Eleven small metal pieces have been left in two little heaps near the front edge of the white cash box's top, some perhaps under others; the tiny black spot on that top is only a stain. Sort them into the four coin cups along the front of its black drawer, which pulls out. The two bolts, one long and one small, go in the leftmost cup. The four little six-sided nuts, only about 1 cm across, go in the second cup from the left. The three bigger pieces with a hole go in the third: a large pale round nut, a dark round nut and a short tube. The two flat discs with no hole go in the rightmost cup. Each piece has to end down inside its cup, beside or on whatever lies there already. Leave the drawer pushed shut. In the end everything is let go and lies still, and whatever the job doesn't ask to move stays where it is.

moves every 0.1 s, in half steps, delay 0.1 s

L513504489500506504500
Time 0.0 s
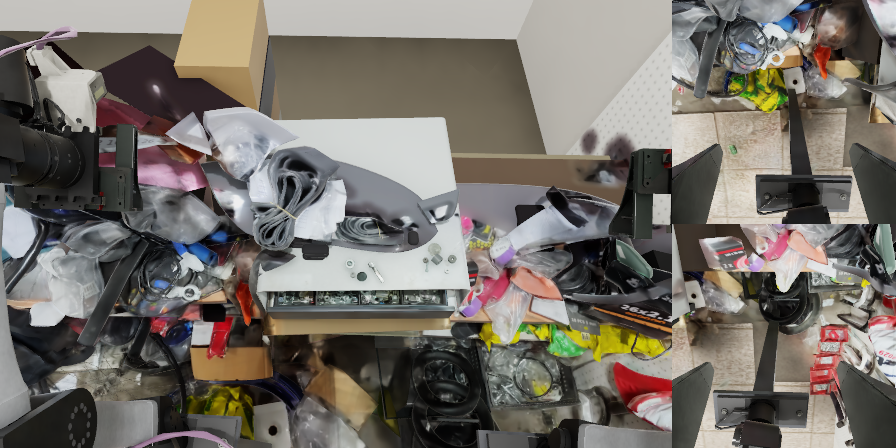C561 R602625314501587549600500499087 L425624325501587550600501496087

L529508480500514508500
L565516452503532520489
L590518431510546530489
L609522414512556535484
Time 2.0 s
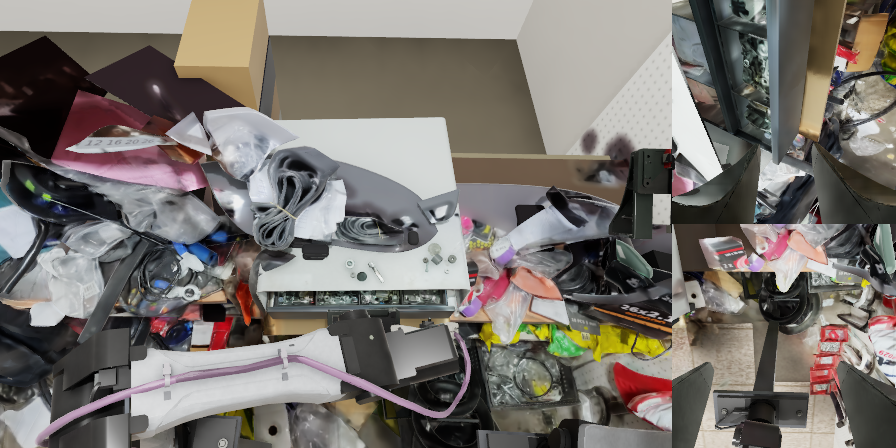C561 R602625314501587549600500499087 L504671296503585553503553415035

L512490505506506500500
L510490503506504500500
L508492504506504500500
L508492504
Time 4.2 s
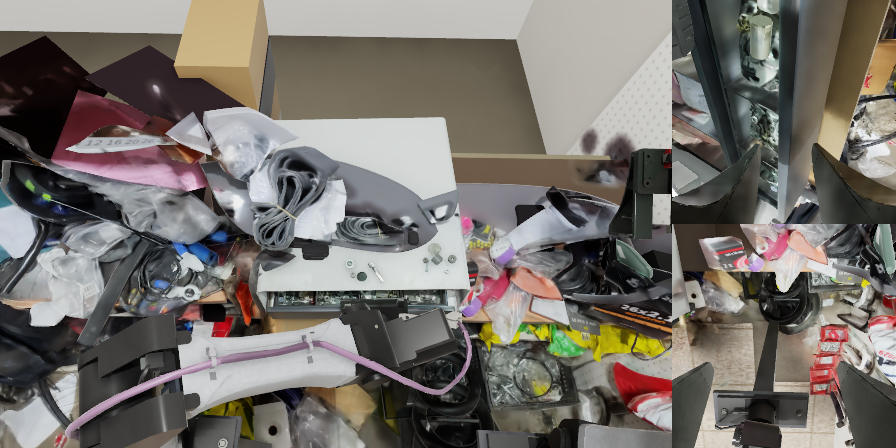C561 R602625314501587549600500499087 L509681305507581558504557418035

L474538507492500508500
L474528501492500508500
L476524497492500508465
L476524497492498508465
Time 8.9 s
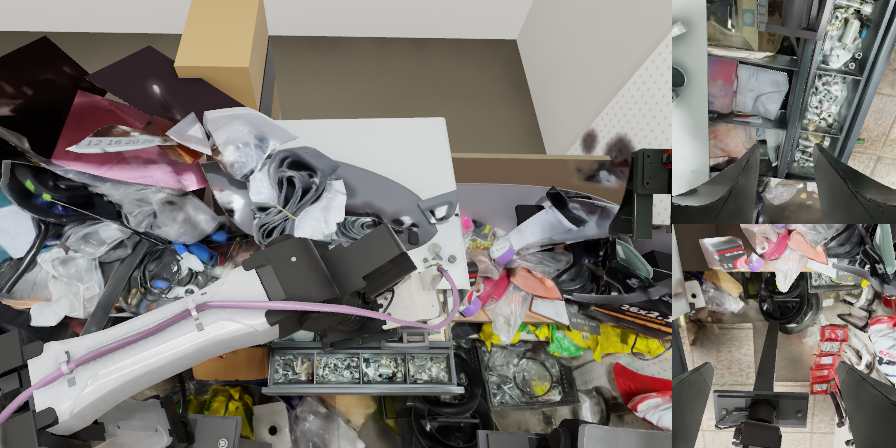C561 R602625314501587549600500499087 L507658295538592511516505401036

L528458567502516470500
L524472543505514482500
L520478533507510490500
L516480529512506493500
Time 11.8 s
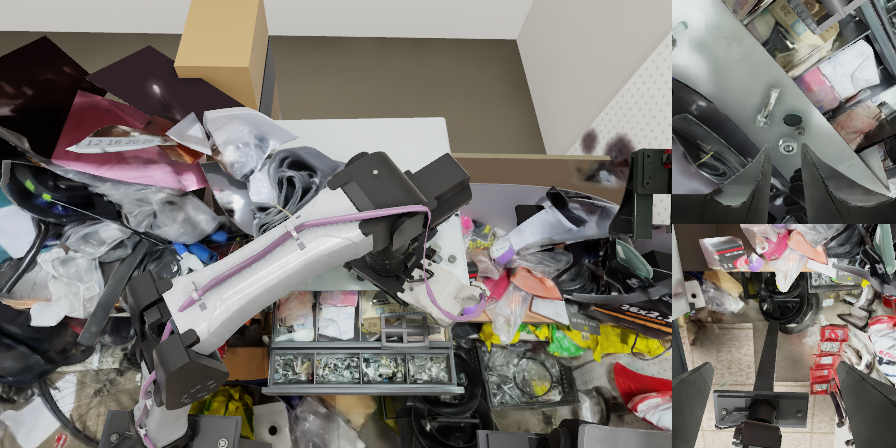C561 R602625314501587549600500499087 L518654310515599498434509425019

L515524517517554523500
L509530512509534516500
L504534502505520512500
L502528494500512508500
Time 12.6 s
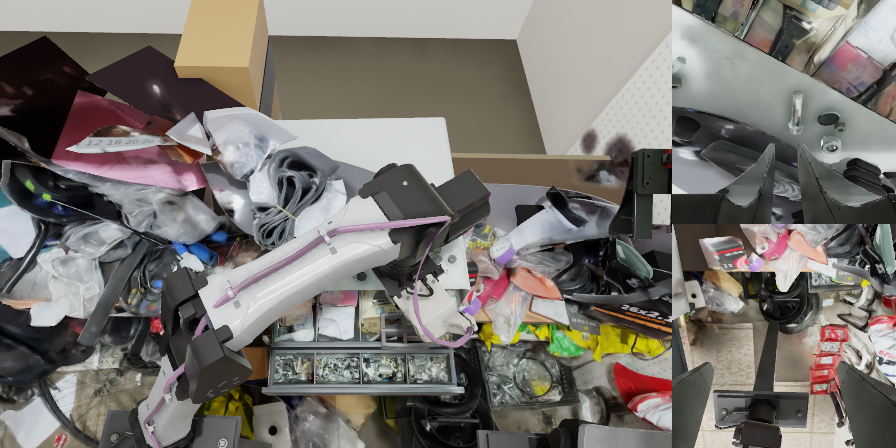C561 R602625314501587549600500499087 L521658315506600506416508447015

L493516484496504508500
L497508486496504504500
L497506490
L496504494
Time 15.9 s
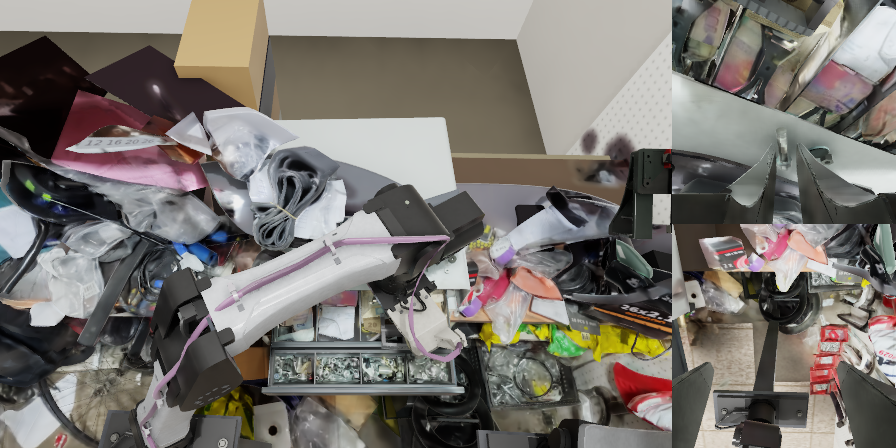C561 R602625314501587549600500499087 L519664312502600504414504450012

L508504500498496498494
L508504500498496498494
L508504500498496498495
L508504500498498498504
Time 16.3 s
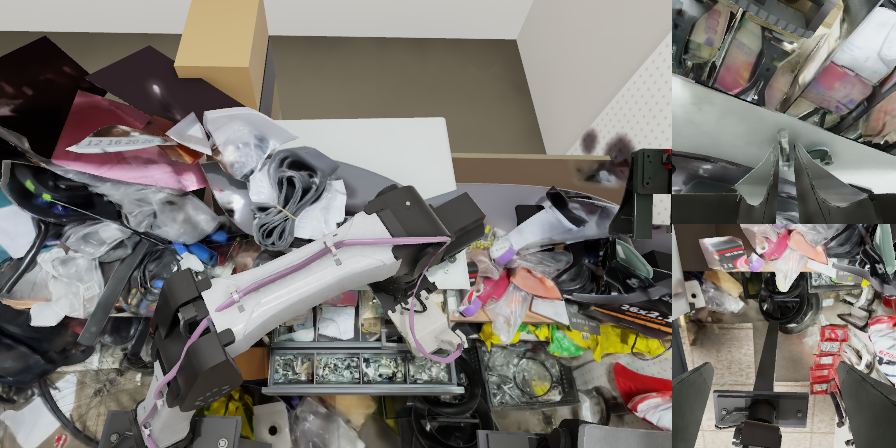C561 R602625314501587549600500499087 L519664312502600504414503449010

L512496501
L514486501500500496500
L510476501
L502464498
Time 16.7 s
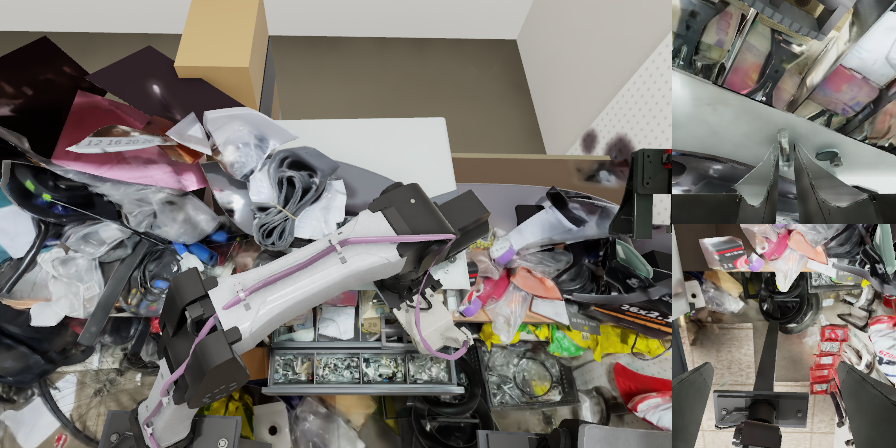C561 R602625314501587549600500499087 L521664312503600504414504449010

L498460498
L498462498
L498474500
L500482502
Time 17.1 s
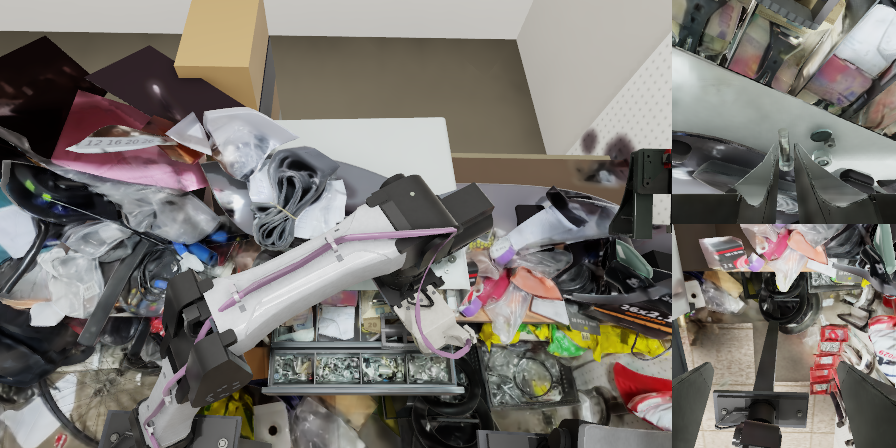C561 R602625314501587549600500499087 L520659312503600503414504449010

L500490502
L498492502
L498490500
L498490500
L498490502
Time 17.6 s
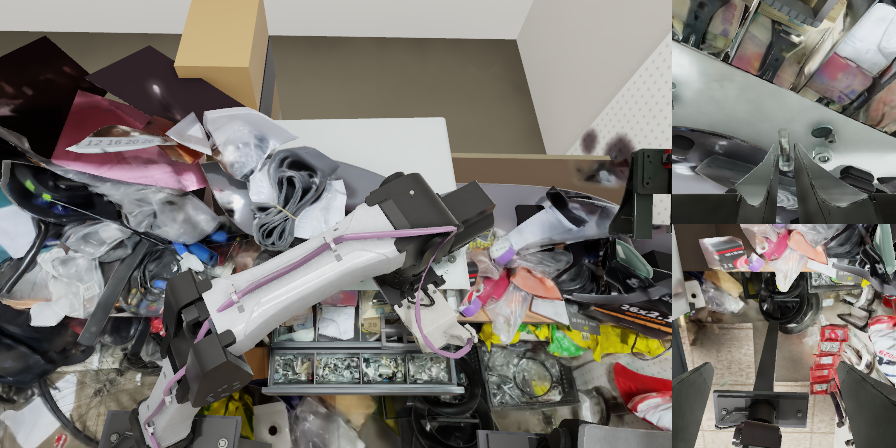C561 R602625314501587549600500499087 L521659312503600503414505449010

L500492502
L500494502
L498494500
L498496500
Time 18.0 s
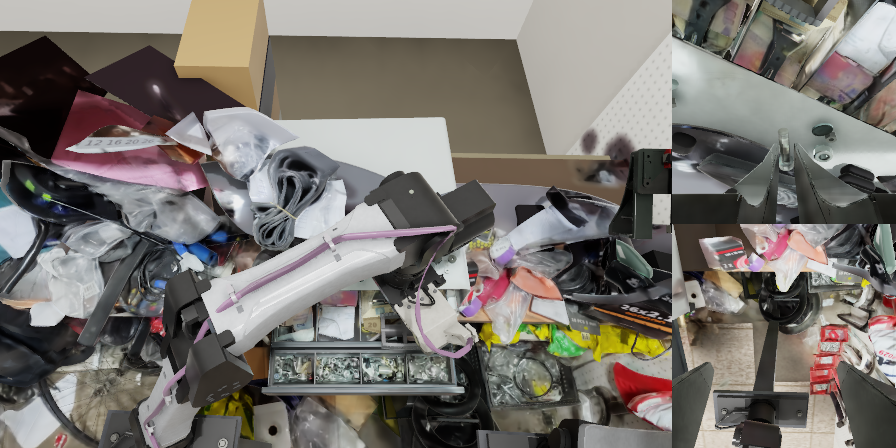C561 R602625314501587549600500499087 L521658312504600504414505449010

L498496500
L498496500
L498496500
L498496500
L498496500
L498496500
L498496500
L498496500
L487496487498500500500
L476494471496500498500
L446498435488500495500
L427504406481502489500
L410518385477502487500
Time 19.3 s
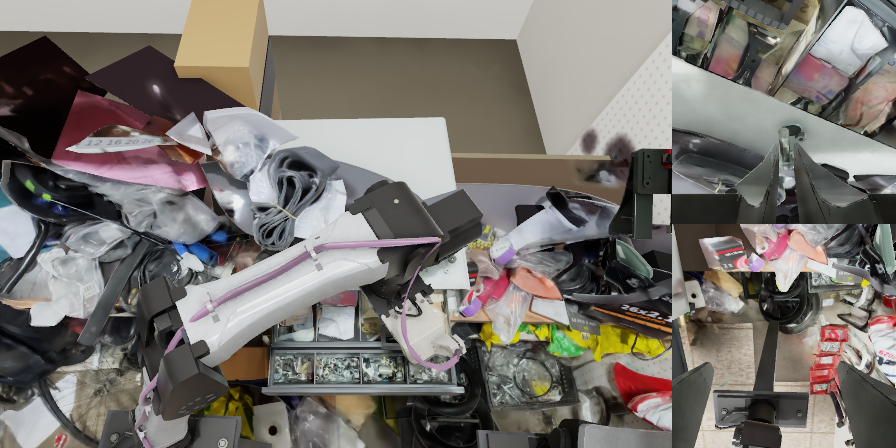C561 R602625314501587549600500499087 L514658306504600502414504449010

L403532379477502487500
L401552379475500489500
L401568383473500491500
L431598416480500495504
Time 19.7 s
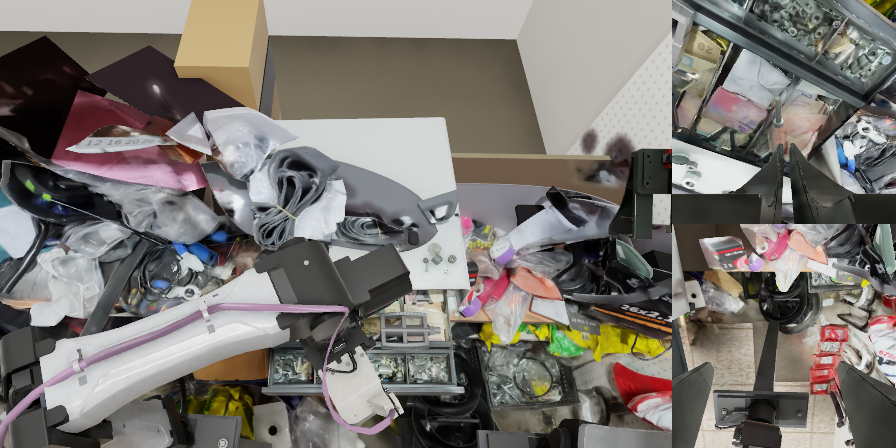C561 R602625314501587549600500499087 L497662287511599494414507450004

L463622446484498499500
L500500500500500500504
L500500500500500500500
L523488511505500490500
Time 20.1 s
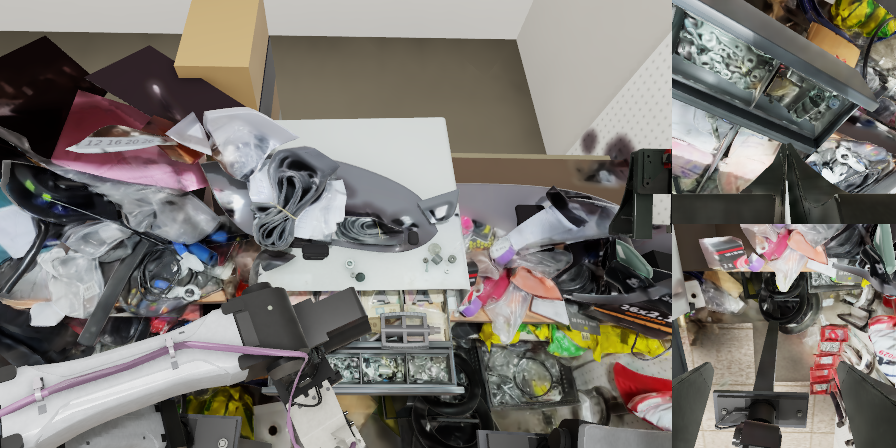C561 R602625314501587549600500499087 L490671280514598490414507449000

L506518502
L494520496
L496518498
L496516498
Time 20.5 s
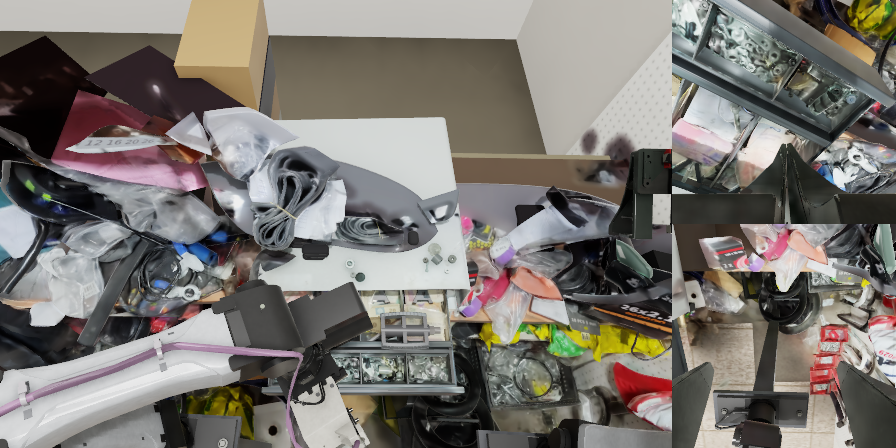C561 R602625314501587549600500499087 L492669281518598492414512450000

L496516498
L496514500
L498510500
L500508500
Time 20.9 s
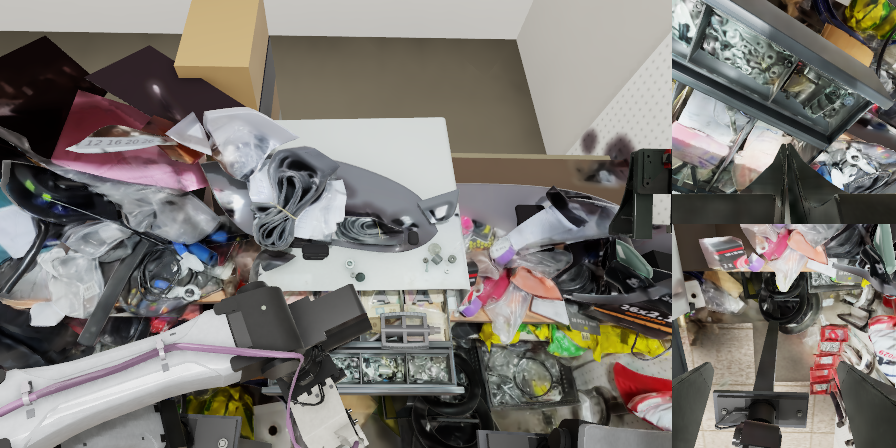C561 R602625314501587549600500499087 L492670281517598491414511449000

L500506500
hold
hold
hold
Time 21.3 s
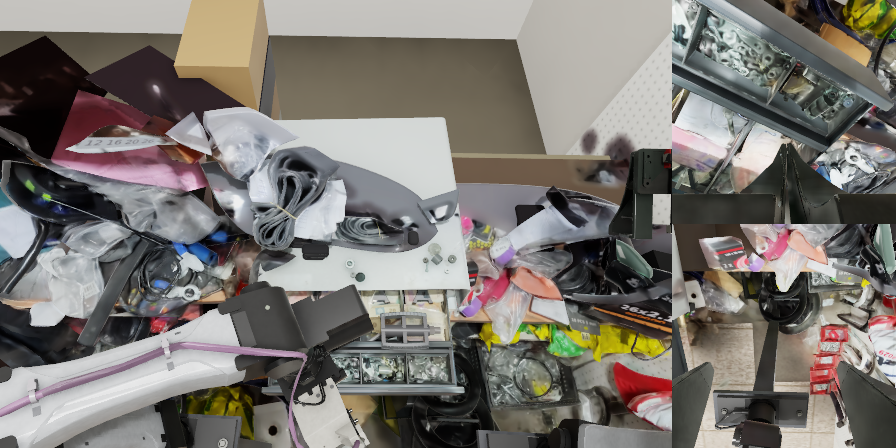C561 R602625314501587549600500499087 L492671281516598491414509449000

hold
L507504514502502504525
L514510527506502508525
L531518556515502515511
L549518583523504521500
L549522583523504517495
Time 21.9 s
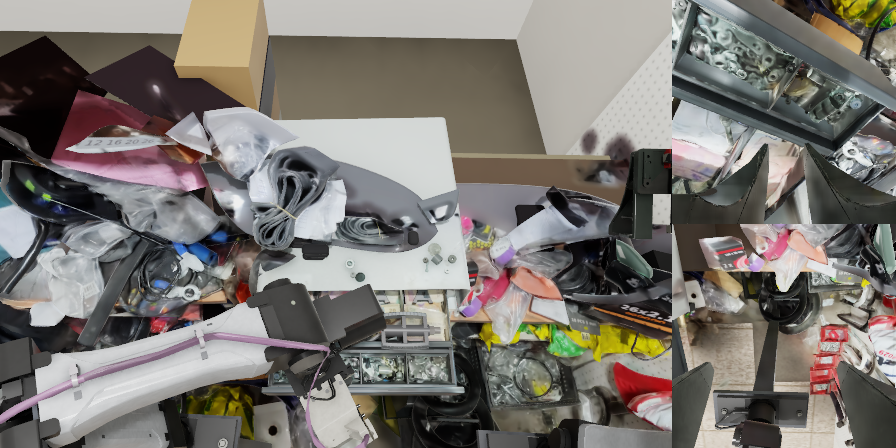C561 R602625314501587549600500499087 L493676284507599493414503450022

L536526572521504511500
L521520551514502503500
L516514537510502499500
L509502526506502498500
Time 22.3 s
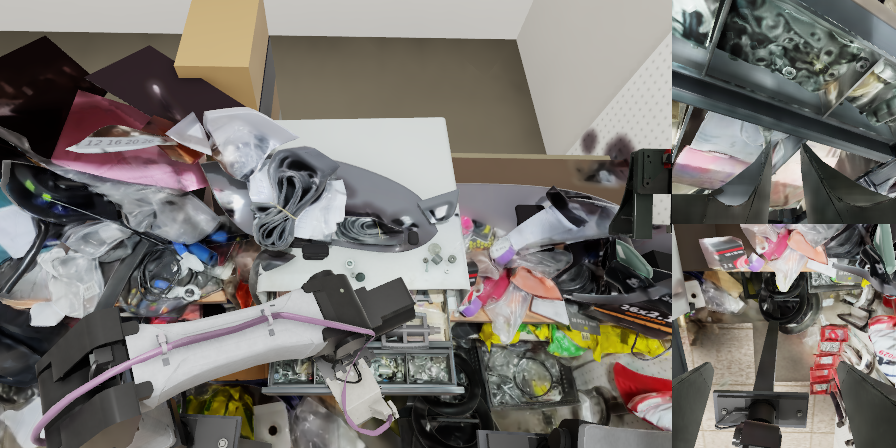C561 R602625314501587549600500499087 L498683292499600500413500451019

L507500520
L507500520
L507500520
L507500520
L507500520
L507500520
L507500520
L507500520
L507500520
L507500520
L507500520
L507500520
L510498530506502496500
L514496539508504494500
L515494545510504491500
L515492549510504491500
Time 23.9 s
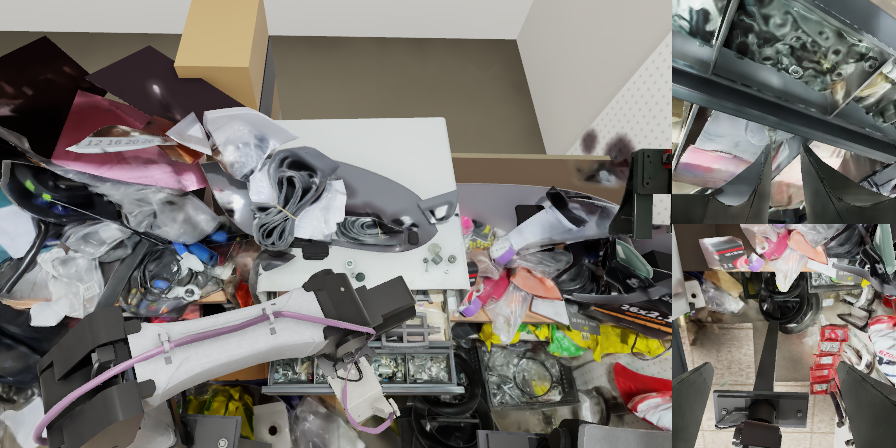C561 R602625314501587549600500499087 L499683294501600501413501451019

L500500500500500500500
L500500500500500500500
L496500496
hold
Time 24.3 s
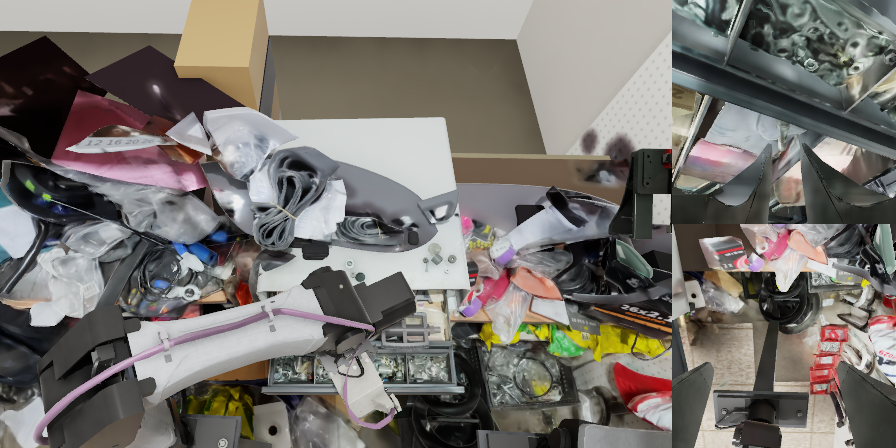C561 R602625314501587549600500499087 L500683295502600503413503451019

L496500498
L496496498
L498492498498502502500
L502490500498510498500
L504490502496516496500
L506490504496522496500
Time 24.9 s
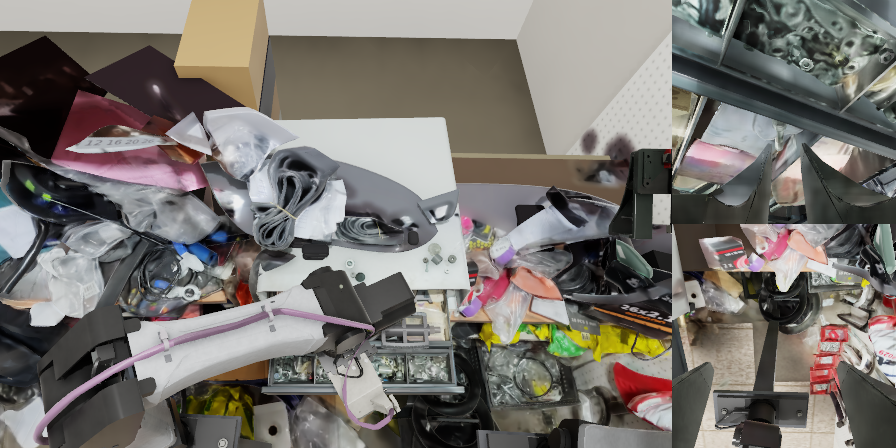C561 R602625314501587549600500499087 L500683295501600503412502452019

L506490502494524494500
L506490502494524494500
L504490504494522494500
L504490502496516494500
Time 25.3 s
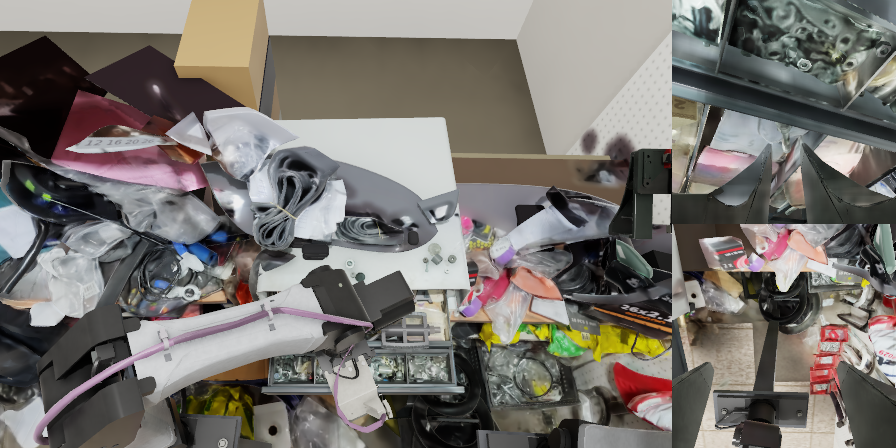C561 R602625314501587549600500499087 L500683295502600501408502462019

L502488502496510494500
L500488500496506494500
L500488500496504494500
L500488500498502494500
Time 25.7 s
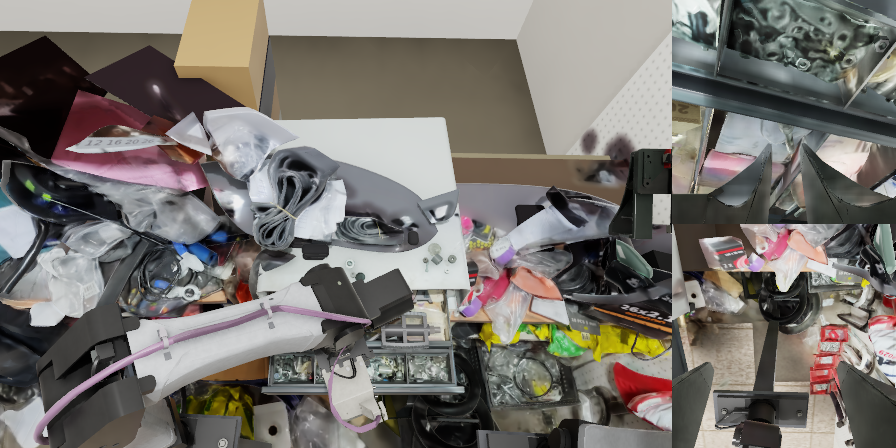C561 R602625314501587549600500499087 L501683295502600500406502466019

L502488500
L502490500
L500496500
hold
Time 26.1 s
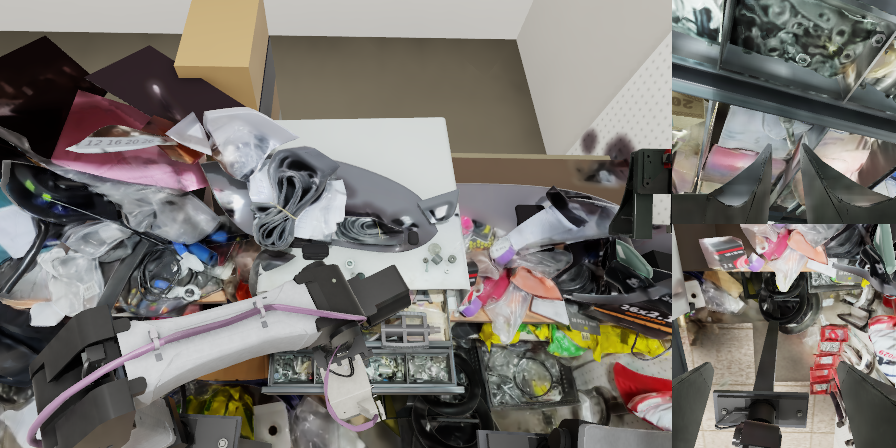C561 R602625314501587549600500499087 L501681295504600499406504467019

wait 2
L498506502
L498512504
L496518502
L498520502
